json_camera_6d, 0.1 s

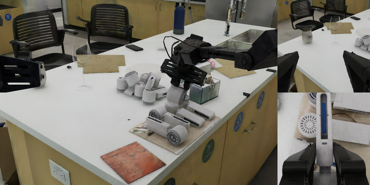R 151 -10 1049, 10 52 85, 88 34 -32, 21. L -252 -66 585, -11 -44 89, 99 0 12, 63. Camera 577, 0 -91 -42
{"right": {"position": [0.151, -0.010, 1.049], "rotation": [0.457, -0.780, 0.426, 0.883, 0.344, -0.318], "gripper": 0.021}, "left": {"position": [-0.252, -0.066, 0.585], "rotation": [0.056, -0.900, -0.432, 0.993, 0.004, 0.120], "gripper": 0.063}}

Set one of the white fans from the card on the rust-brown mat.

{"right": {"position": [0.151, -0.014, 1.046], "rotation": [0.458, -0.781, 0.424, 0.883, 0.345, -0.317], "gripper": 0.000}, "left": {"position": [-0.252, -0.066, 0.585], "rotation": [0.056, -0.900, -0.432, 0.993, 0.004, 0.120], "gripper": 0.063}}
